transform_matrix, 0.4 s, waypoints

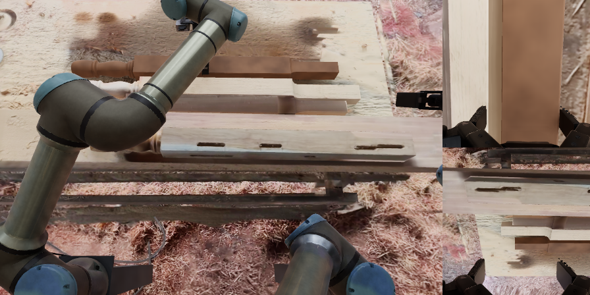R 377 -438 426, 49 0 -87, 1 100 0, 87. L 697 19 70, -36 0 -93, 93 -1 -36, 88. Camera 65 -20 1008, 33 -1 -94, -1 -100 1
right matrix: -0.873 0.005 0.488 0.377 0.007 1.000 0.002 -0.438 -0.488 0.005 -0.873 0.426; gripper: 0.087
left matrix: 0.007 0.935 -0.356 0.697 1.000 -0.007 0.002 0.019 -0.001 -0.356 -0.935 0.070; gripper: 0.088

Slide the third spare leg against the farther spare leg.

left matrix: 0.007 0.933 -0.359 0.689 1.000 -0.007 0.002 0.017 -0.001 -0.359 -0.933 0.072
